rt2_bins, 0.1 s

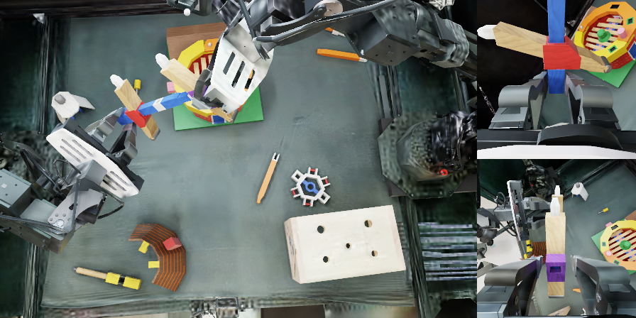R 19 8 413, -7 60 -80, 86 -36 -35, 35. L 28 148 295, 86 -20 -48, -50 -54 -67, 17. Camera -191 -26 901, 23 -2 -97, -5 -100 0

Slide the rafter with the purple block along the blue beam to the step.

0 128 128 128 128 128 128 112 128 128 128 128 128 128 255
